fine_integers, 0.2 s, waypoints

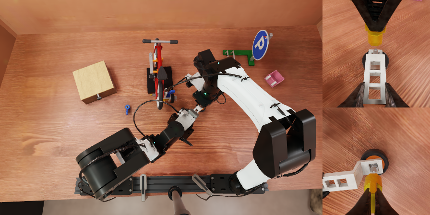R 313 -138 95, -1 -1 -100, 60 -80 0, 6. L 264 -88 61, 65 -65 -40, -71 -71 0, 22. Camera 60 23 786, 32 2 -95, -1 -100 -2
31318,-13761,9522,29730,9949,-133,588,26370,-8830,6055,21538,-8909,14006,2172

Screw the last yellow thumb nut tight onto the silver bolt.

31414,-14053,8452,29760,9930,-128,96,26383,-8850,6078,21531,-8906,14012,1646
